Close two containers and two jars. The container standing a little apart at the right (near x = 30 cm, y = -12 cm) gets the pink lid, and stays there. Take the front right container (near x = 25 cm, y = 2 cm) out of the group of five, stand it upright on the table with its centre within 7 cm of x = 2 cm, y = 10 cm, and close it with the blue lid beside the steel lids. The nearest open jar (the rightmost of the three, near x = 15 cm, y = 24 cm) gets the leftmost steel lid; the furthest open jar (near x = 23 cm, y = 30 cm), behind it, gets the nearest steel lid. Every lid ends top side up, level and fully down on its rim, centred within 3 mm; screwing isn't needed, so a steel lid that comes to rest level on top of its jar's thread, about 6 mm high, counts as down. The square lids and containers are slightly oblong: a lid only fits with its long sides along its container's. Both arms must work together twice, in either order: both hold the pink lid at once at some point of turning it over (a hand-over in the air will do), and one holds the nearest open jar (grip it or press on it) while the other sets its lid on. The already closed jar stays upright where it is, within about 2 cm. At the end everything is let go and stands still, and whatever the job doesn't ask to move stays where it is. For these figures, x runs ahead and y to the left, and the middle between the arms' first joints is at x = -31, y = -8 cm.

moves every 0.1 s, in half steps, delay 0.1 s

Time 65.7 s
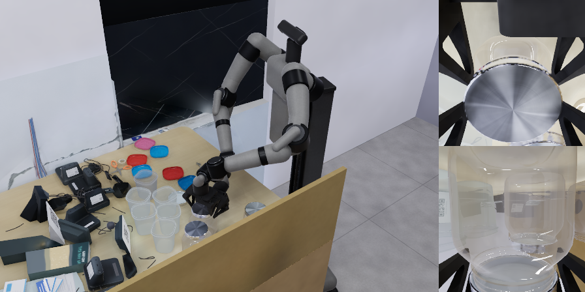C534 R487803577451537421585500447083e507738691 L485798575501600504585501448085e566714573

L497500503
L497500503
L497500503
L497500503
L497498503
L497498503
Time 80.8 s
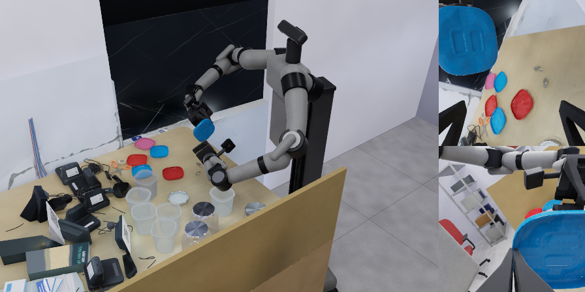C534 R495751664556486418435554447001e522723768 L487768635488523597561579489089e564724578

R515474501487506478500 L471448572556500506500
R513486500490504486500 L491452569537502505500
R508496501496502492500 L504460546518500502500
R506504500 L509476529506500500500e524514494
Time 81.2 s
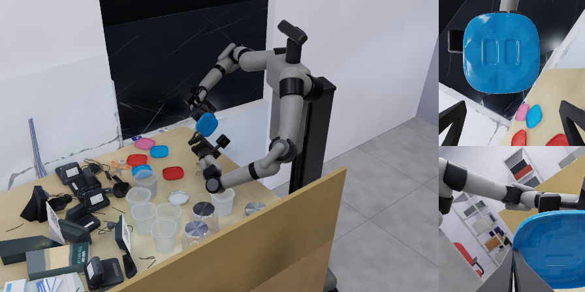C534 R496747664551474418439556444001e523722769 L484759649488493599559580513089e559734584

R506504500 L507488509e519508494
R506504500 L503502497
R504504500 L501504496
R504504500
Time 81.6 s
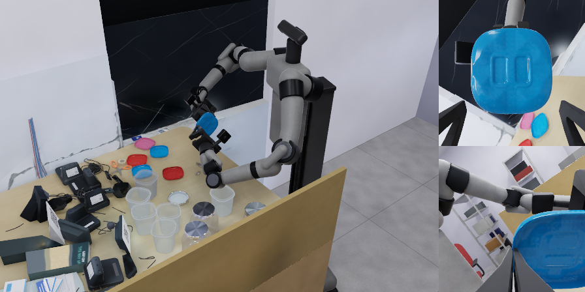C534 R497747664551474418439556444001e523722769 L485758650489493599558580513089e561735583

R503504499 L500500496
L500500496
hold
hold
hold
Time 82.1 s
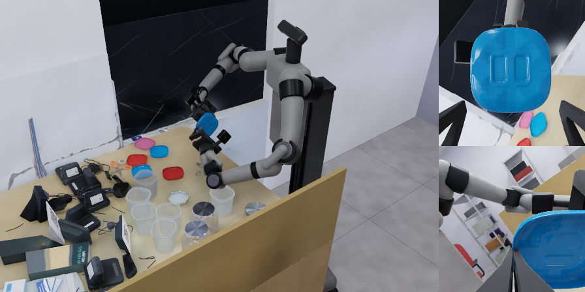C534 R497747664551474418439557445001e523722769 L485758650489493599559580512089e560736584

hold
L488502508
L480504520501498498500
L483500530
L493496531
L506492525
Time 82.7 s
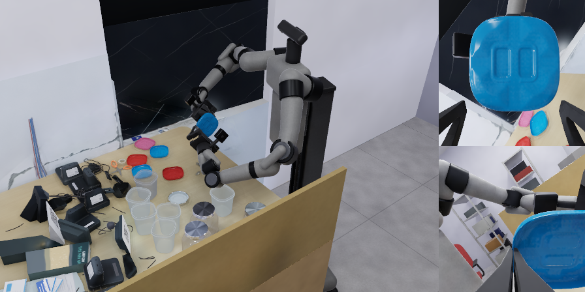C534 R497747664551474418439557445001e523722769 L482759653487494599560579513089e560736584

L513484524
L515486516
L512488513
L510490512502502501488
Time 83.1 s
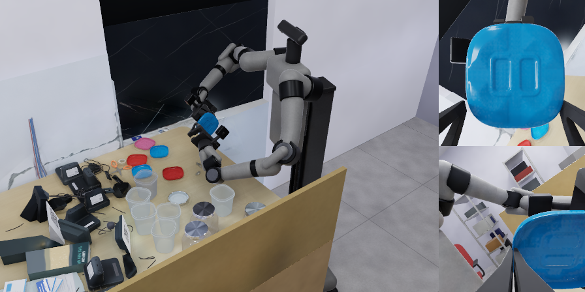C534 R497747664551474418439556444001e523722769 L484757655486495599560579512088e562736584

L507492509502502501488
L505492508502502501492
L505492508504502501492
L507494509504504501492
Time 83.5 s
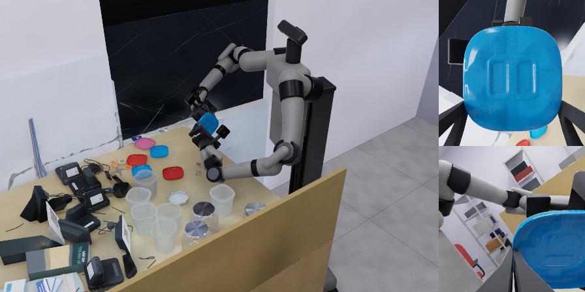C534 R497747664551474418439556444001e523722769 L484758656486495599560579512086e562736583

L505494508
L505494508
L505494508
L505496508
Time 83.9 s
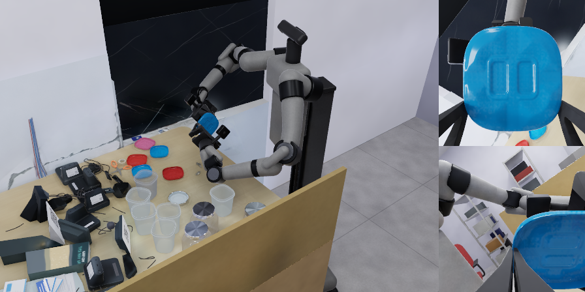C534 R497747664551474418439557444001e523722769 L484758656486495599561579513086e562736583

L505496508
L504496508
L504494506
L504494506
L504496508
L504496506
L504496506
L504496506
L504496506
L504496506
L504496506
L504496506
L504496506
L504494506502502501514
L504496506502502501505
L504496506
L502496505
L503496503
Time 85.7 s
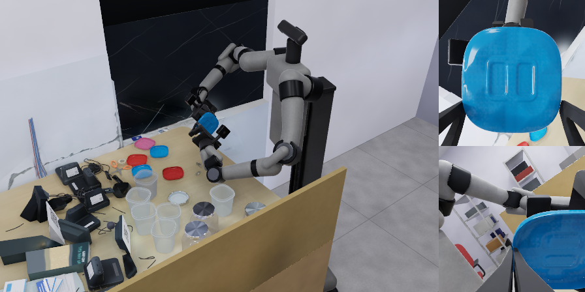C534 R497747664551474418439557444001e523722769 L485757657487493599560579513090e562736584

hold
L495506492
L496506492
L498506495
